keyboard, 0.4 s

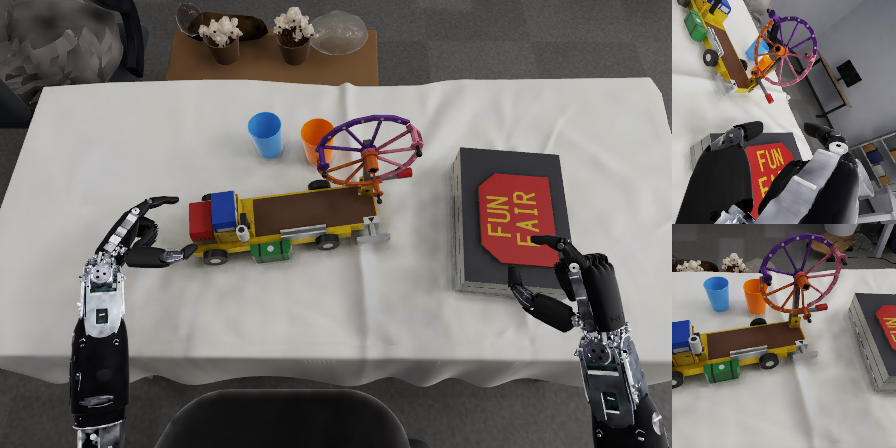R 257 572 214, -60 22 77, 37 -77 52, 43, tips 28 9 145, 17 73 142, 2 26 75, -14 30 76, -32 34 79. L -259 691 316, 86 25 44, -43 -6 90, 83, tips -16 -4 142, -7 100 136, 6 33 70, 22 35 69, 39 39 69. Camera 772, 0 91 42, 100 0 0

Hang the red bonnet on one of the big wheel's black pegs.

R> z7 L> f7 w2 e1 z7
